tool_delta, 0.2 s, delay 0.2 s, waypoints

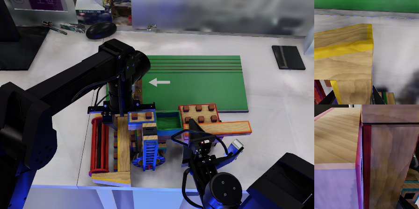R 105 588 332, -25 -3 97, -1 100 2, 79. L -63 662 382, 1 99 -15, 100 1 9, 31. Camera 701, 4 82 57, 100 -4 0

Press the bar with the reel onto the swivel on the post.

R471488500504485507459 L503528495485502496469
